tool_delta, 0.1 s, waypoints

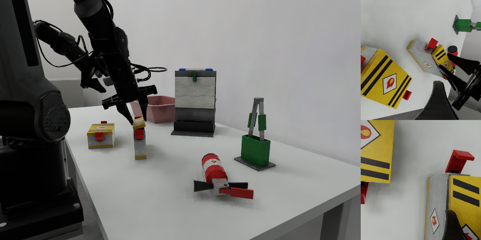R -122 144 663, 16 89 43, 94 -27 20, 31. L -244 54 782, 72 57 -40, 50 -82 -27, 53. Camera 243, 0 22 97, 100 0 0

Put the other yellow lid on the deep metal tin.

R499495500505500501469 L500500501500500500501
